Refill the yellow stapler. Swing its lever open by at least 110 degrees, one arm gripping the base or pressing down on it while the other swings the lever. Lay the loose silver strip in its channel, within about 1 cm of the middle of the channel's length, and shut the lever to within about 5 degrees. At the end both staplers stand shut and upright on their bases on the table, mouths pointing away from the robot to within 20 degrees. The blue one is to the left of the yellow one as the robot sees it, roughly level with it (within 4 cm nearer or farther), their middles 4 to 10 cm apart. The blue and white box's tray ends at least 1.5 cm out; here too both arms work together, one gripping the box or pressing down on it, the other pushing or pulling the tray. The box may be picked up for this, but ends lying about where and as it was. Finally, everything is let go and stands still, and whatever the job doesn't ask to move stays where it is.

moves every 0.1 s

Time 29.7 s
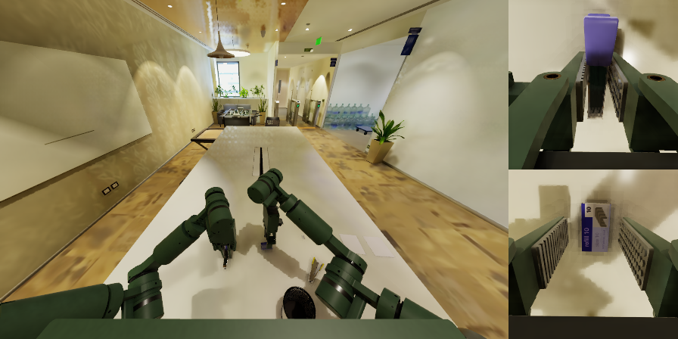C532 R518656346500600500511500401044e562604297 L474662335500600505600500498023e425620298 E500532

R500513499500501500496 L500500500500500500519
R500517499 L500500500500500500507
R500513498500501500495 L500494500
R500508499e508501504 L500489500
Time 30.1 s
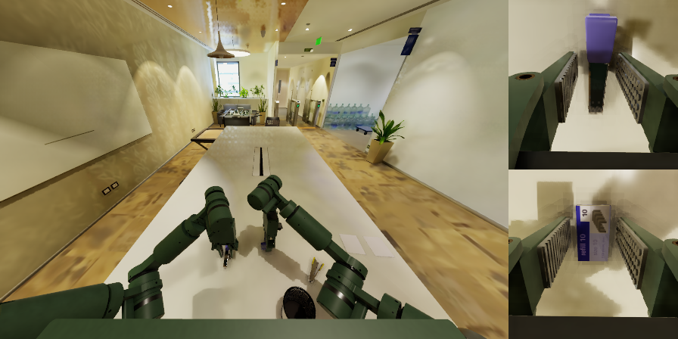C532 R518662345500600500510500400040e563607296 L474661335499600505600501498034e426619298 E500532

R500503500500500500482e509498506 L500477500
R502500501500500499482 L500468500
R501500500500500500490 L501469501
R500500500500500500494 L501473501
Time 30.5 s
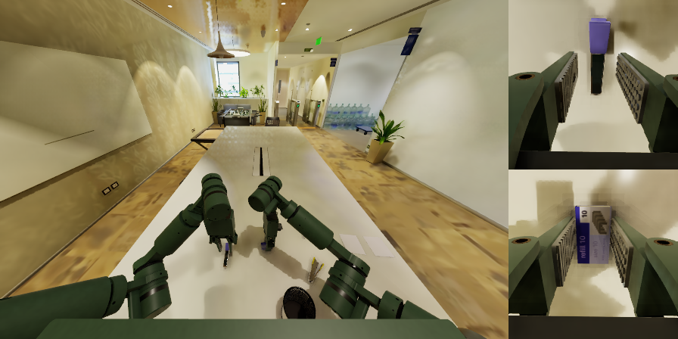C532 R518663345500600500510500400029e565607297 L473649335499600505600501498034e430614301 E500532

R500500500500500500494 L501481501
R500499500500500500493 L501489501
Re505497504 L500495500
Re505497504 Le496497504
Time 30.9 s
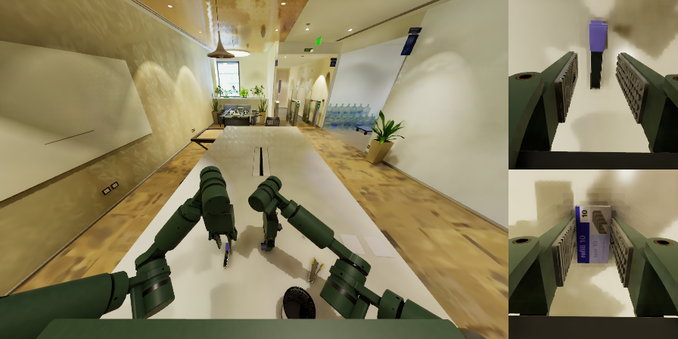C532 R518663345500600500510500400028e566607298 L474645335500600505600500498034e431611302 E500532

R501499501500500500504 Le495498503
hold
hold
hold
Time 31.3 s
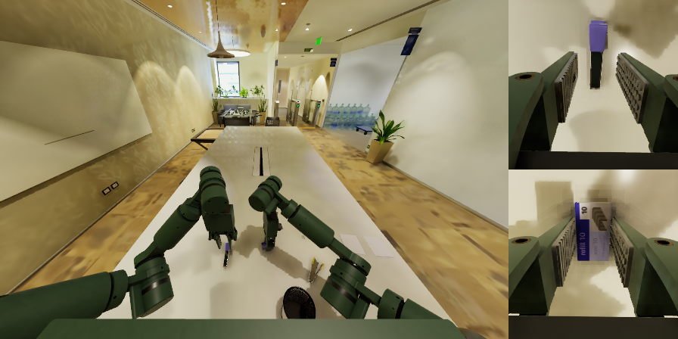C532 R518663345500600500510500400029e567607298 L474645335500600505600500498034e430611302 E500532

R500494500500500501490 L505499500499500495500
R499489500500500502490 L509498500499500491500
R500481498500502508504 L513498499499500487500
R502474496500502513500 L518498499499501483500
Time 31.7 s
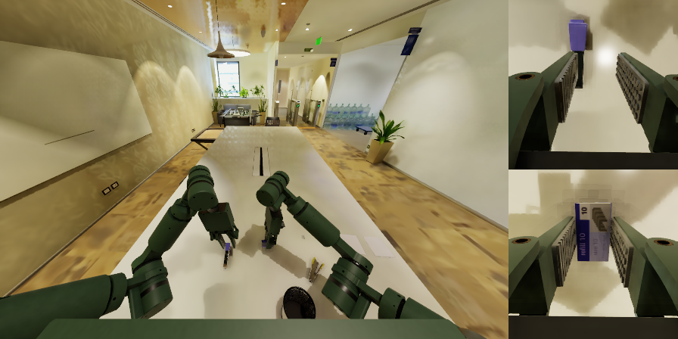C532 R518656345491600500508501400029e569609299 L479644335516599503599484498034e428615301 E500532

R504482493499502515500 L519498499499501481500
R504488489499503517500 L520498499499500480500e485520489
R505491488499504518500 L520498499499500481500e486520487
R506493488499503518490e524529484 L519498499499500481500
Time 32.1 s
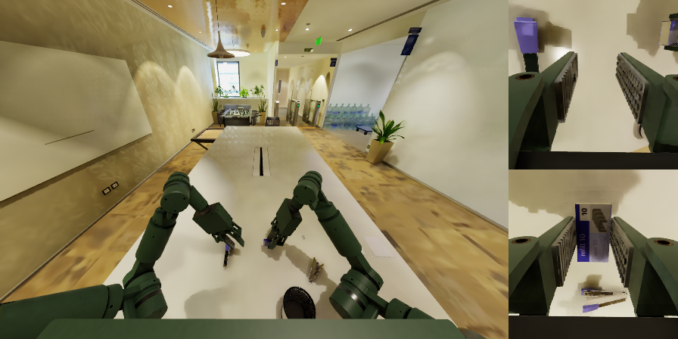C532 R520651340466594500504502400029e578620294 L488643335545589502589455497034e423623295 E500532

R506494488499503518490e522528482 L520498499498500480500
R506494488499503518504 L520498499498501480500
R505494488499502517500 L520498499499501481500
R505494490499502515490 L520498498498500481500
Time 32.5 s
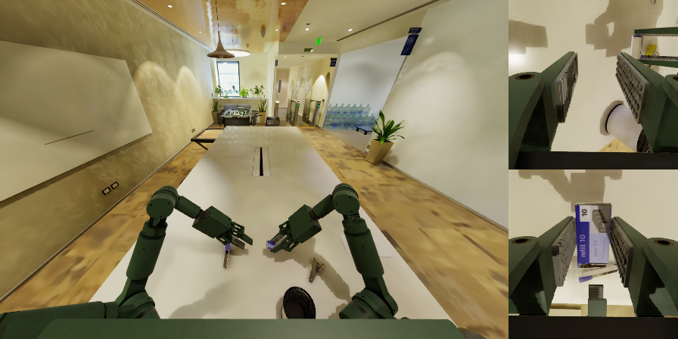C532 R522648336442581501499501400029e585630286 L497641334570571500571430498034e420632285 E500532

R504496493500502510490 L521498498498500480500
R502498495500501506504 L520499499498500480500
R501498497 L523505498499500486500
L525510498499500492500
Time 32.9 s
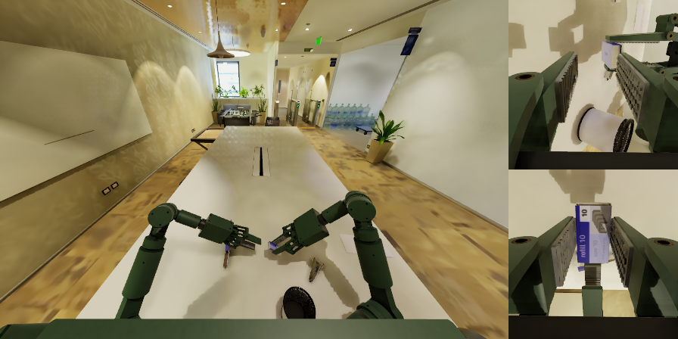C532 R523647334436576502498500400029e587634282 L507642334586552499552414499034e421638275 E500532

R499499500500500500490 L519508498499500496500
R499499500 L511505499
R500499499500500500504 L505502499
R500500499
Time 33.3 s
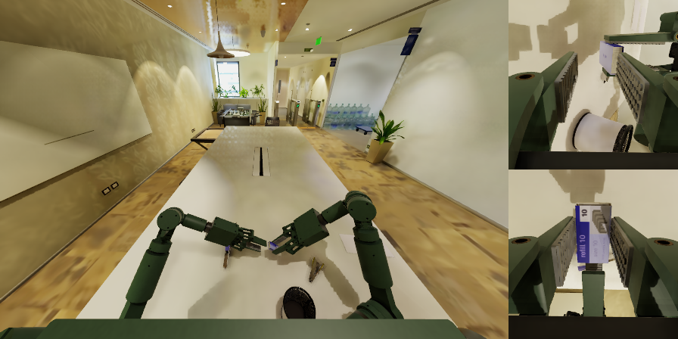C532 R523647334436576502498500400029e587634282 L511644334587550499550413499034e423639272 E500532

R500500500500500500490
hold
R500499500500500500504
L503501500500501501500
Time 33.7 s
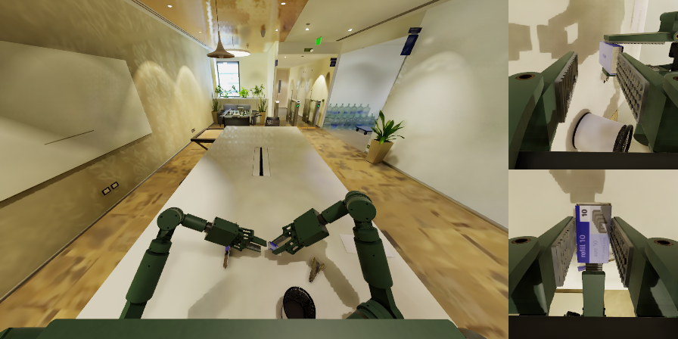C532 R523647334436576502498500400029e587634282 L512644334587550498550413499034e423639272 E500532

R500500500500500500490 L505503501501501502500
L506504501
R500500500500500500504 L506504500500501502500
L504503500
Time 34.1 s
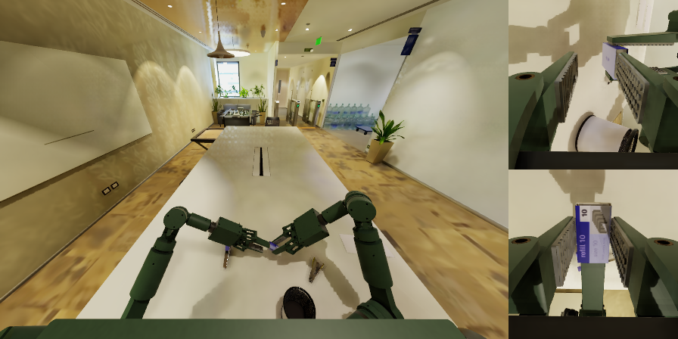C532 R523647334436576502498500400029e587634282 L514646334585553498552415498034e424638273 E500532

R500500500500500500490 L503502500
L502501500
R500499500500500500504
hold
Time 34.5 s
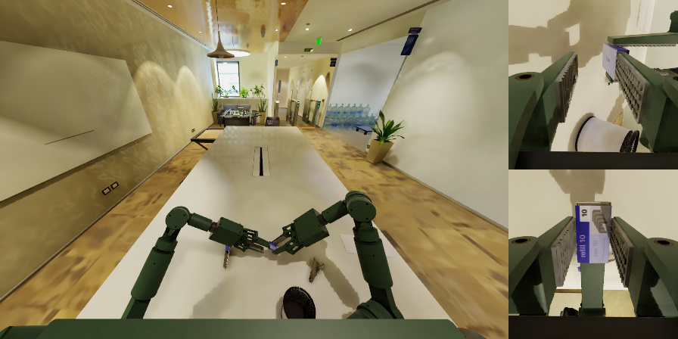C532 R523647334436577502497500400029e587634282 L515647334585553498553415498034e424638273 E500532

R500500500500500500490
L499501499
R500499500500500500504 L498502499500499499500
L498502500500499501500
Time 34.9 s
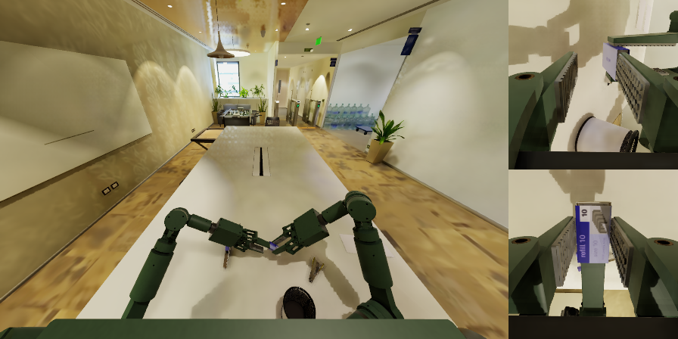C532 R523647334436576502498500400029e587634282 L514647334585552498552415498035e424638273 E500532

R500500500500500500490 L498503500500499503500
L499502500500499507500
R500499500500500500504 L500502500500500510500
L501500501500500509500e499492516
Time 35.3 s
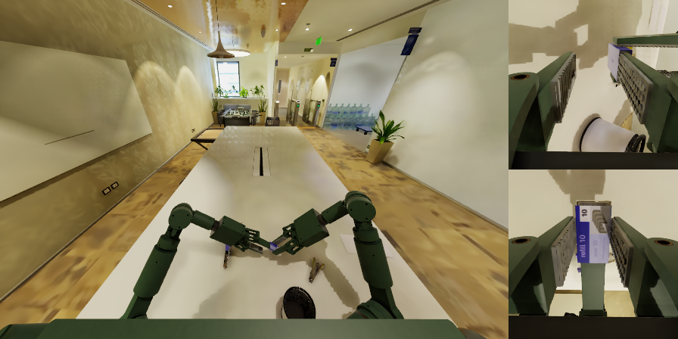C532 R523647334436577502497500400029e587634282 L514647334579561499561421498037e425636276 E500532

R499499500500500500490 L502500500500500507500e498493514
L502501500500500505500
R499499500500500500504 L503501500500500503500
L503501500
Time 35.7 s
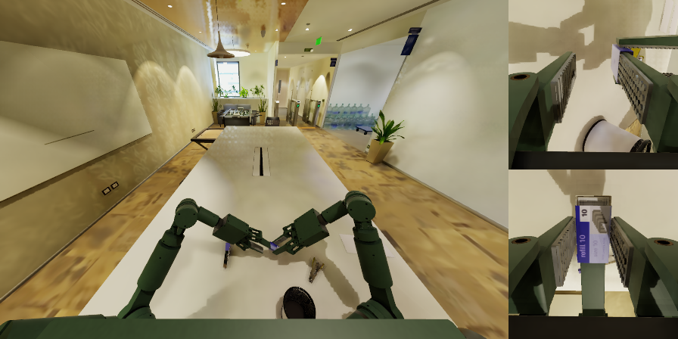C532 R523647334436577502497500400029e587634282 L515648334575566499566425498037e425635280 E500532

R499499500500499500490 L503502499
L503502499
R499499499500500501504 L503502499e495500503
R498499499 L503502499e494500503
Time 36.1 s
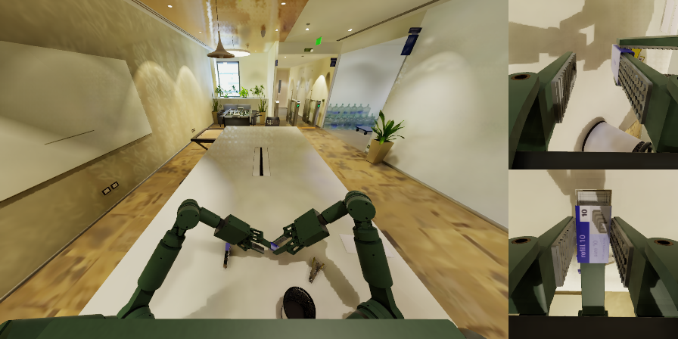C532 R524648334436577502497500400029e587634282 L516649334575566499566425498037e424635280 E500532

R498498500500500500490 L502502500
R498498500 L503502499
R498498500500499501504 L503503499
R498499499 L503503499
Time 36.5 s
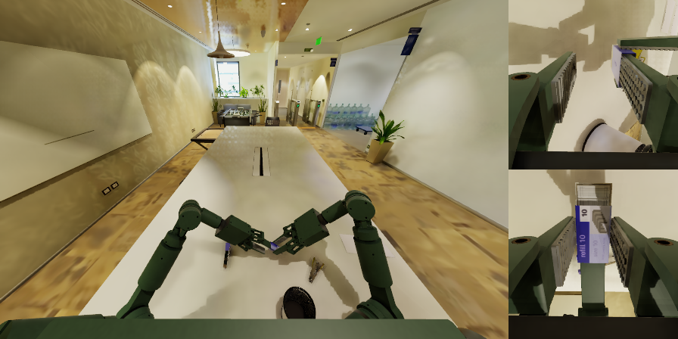C532 R524648334436577501497500400029e587634282 L517650334575566499566425499037e424635280 E500532

R498498499501500500490 L503502499
R498498500 L502501499
R498499500500500501504
R498499500
